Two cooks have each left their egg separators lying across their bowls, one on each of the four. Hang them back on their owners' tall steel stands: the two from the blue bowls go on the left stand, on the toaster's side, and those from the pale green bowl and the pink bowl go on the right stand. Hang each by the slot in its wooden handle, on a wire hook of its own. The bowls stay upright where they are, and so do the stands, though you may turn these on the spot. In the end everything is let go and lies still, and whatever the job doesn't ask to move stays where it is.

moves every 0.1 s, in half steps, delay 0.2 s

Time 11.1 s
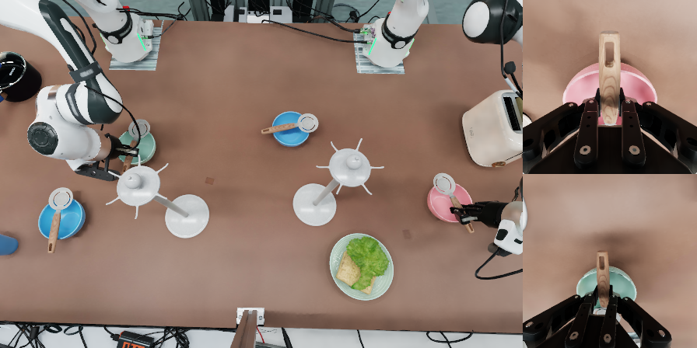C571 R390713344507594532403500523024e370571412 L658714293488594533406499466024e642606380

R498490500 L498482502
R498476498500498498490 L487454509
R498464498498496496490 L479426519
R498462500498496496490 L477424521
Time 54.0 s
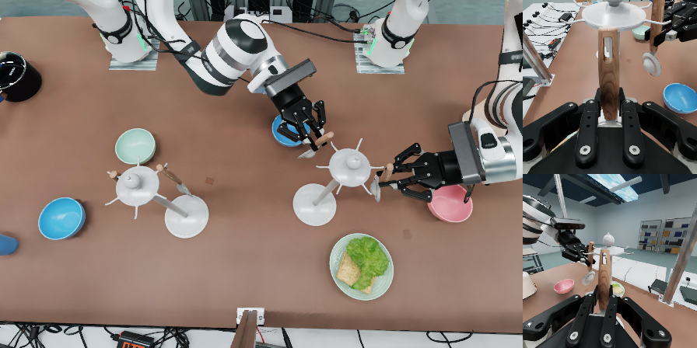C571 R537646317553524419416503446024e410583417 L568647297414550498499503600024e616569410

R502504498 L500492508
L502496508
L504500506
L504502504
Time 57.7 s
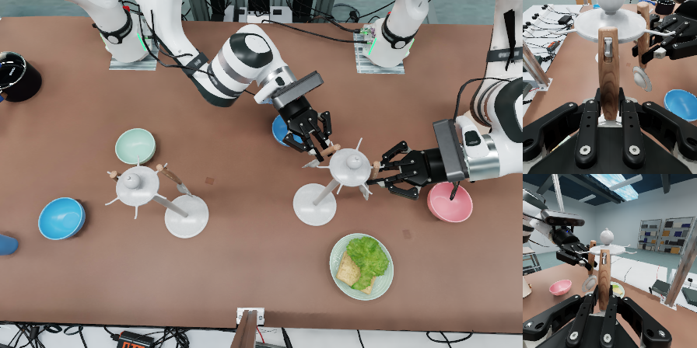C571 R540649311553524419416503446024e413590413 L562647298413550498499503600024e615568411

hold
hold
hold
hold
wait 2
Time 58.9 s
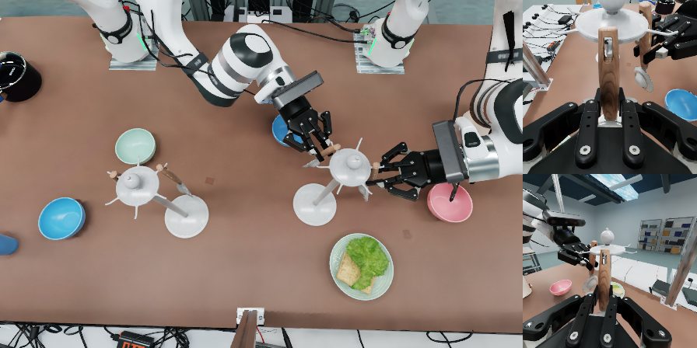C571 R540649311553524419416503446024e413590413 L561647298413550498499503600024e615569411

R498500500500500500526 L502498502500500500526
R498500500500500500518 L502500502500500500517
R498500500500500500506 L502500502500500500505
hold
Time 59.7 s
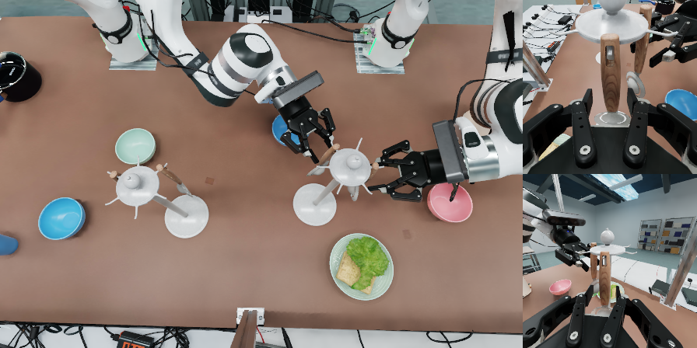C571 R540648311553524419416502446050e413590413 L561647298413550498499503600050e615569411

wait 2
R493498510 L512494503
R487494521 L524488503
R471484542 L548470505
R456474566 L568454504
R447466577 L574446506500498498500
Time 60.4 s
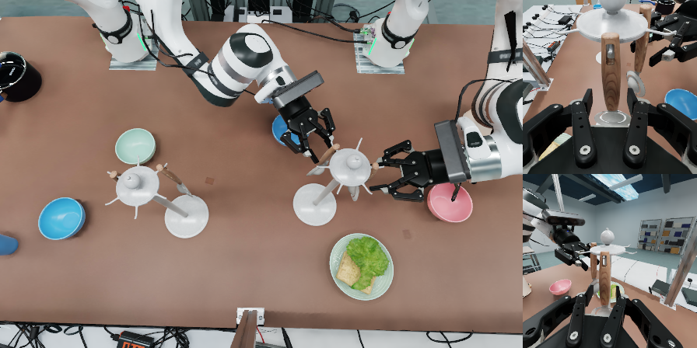C571 R540649311553525419416502446050e413589413 L563647298413549498499503600050e616568411

R441456579 L574442508
R442456573498500500500 L561446512
R446462563 L547452513504500496500
R453470551 L537462510506500496500
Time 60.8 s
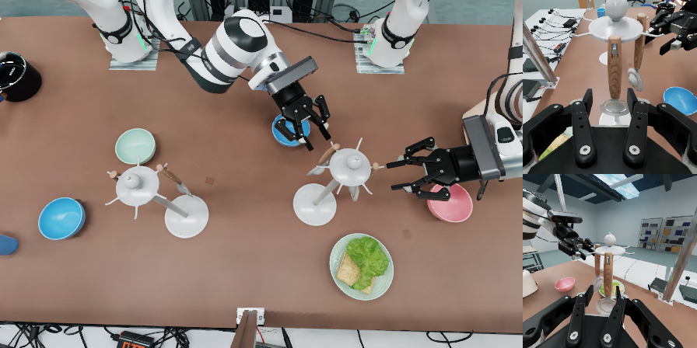C571 R536645319553526419416503446050e409582418 L573640297412548496497504600050e619567412

R459478542 L531470510508498494500
R466482534 L525478510508498494500
R472488526 L519482509506498494500
R474484527 L521478509506500494500
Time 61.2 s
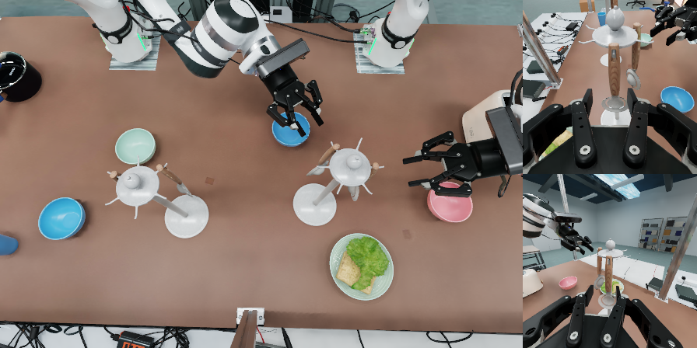C571 R531640326553526420417502445050e404575423 L579635297412547495497504600050e621566413

R472478530496500498500 L527472510506500494500
R474480527 L523476509506500494500
R477482521 L519482509506498494500
R481488515 L511490511506498494500
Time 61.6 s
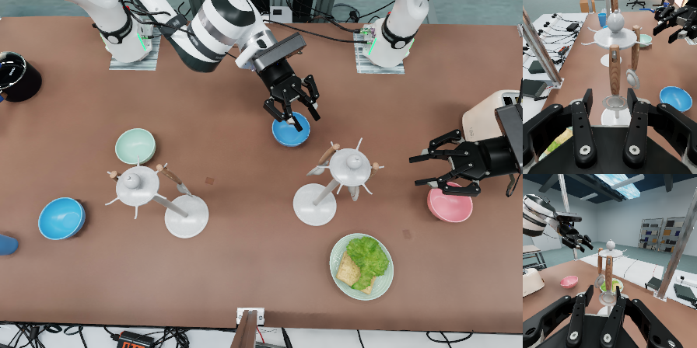C571 R530639329554526420417501445050e402572425 L582632297412547495497505600050e622566413

R485492511 L505494512508500492500
R488494507 L503494512508500492500
R490494507 L503494512506500494500
R492494506 L502492508504500496500
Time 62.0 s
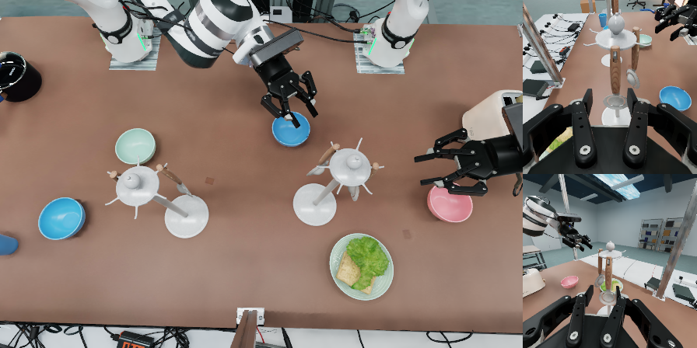C571 R528638330553526419416502445050e401571427 L583632297412548496497504600050e623566414

R496494504 L500494506
R498496500 L500498504
hold
hold
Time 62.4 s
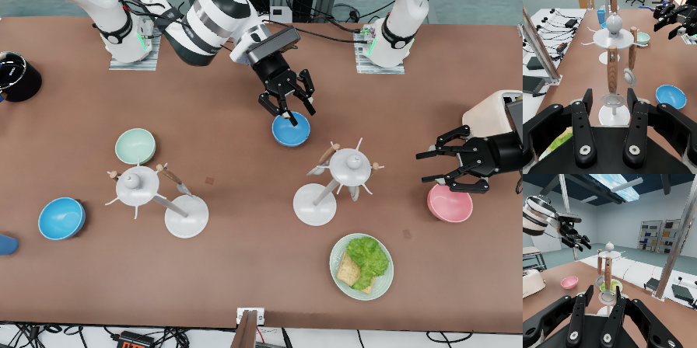C571 R527637331554525419416502445050e400570427 L583630298413549497497502600050e623565414

L500504498
R504502498
R504502498
R504502498
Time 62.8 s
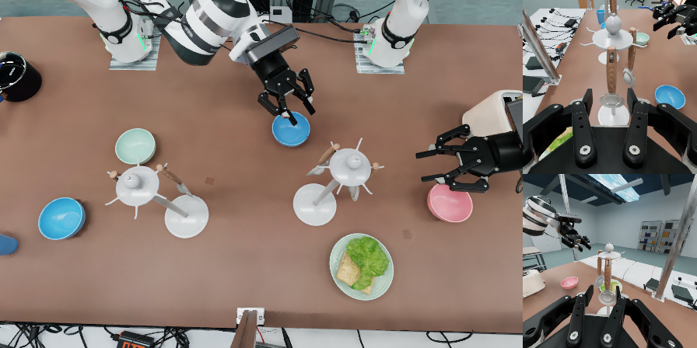C571 R527637331554524419416501445050e400570428 L583630298413549497497502600050e623565415

R504502498
R504502498
R504502498
R504502498
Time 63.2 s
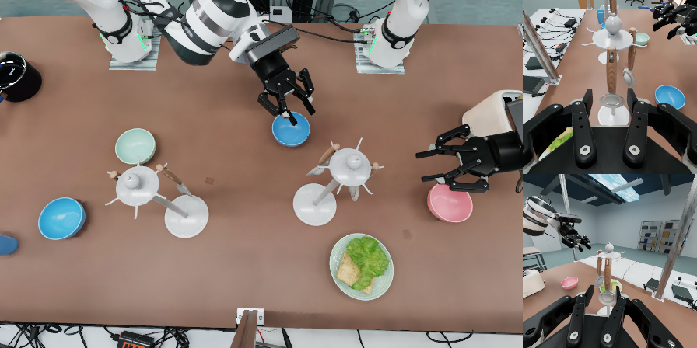C571 R527637331554524419416501445050e400570428 L583630298413549497497502600050e623565415

R504502498
R504502498
R504502498
R504502498
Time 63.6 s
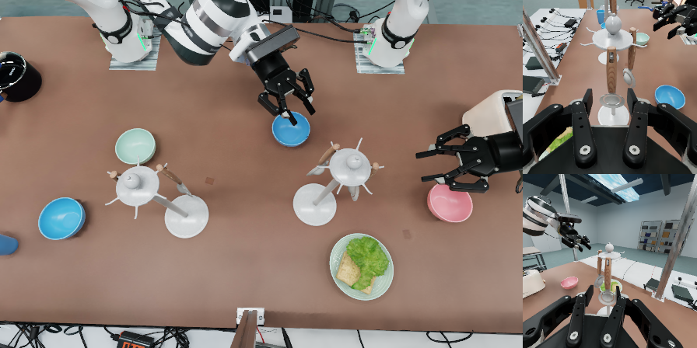C571 R527637331554524419416501445050e400570428 L583630298413549497497502600050e623565415

hold
hold
hold
hold
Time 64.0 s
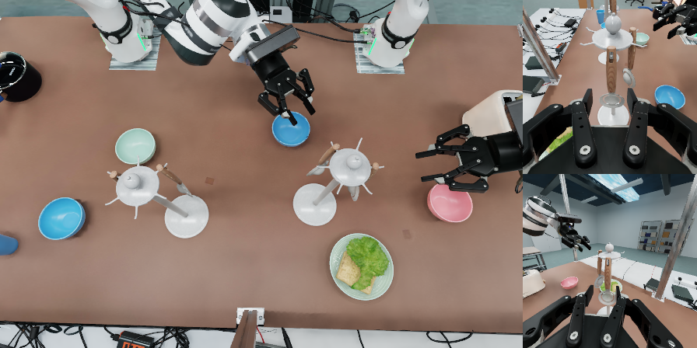C571 R527637331554524419416501445050e400570428 L583631298413549497497501600050e623565415

done
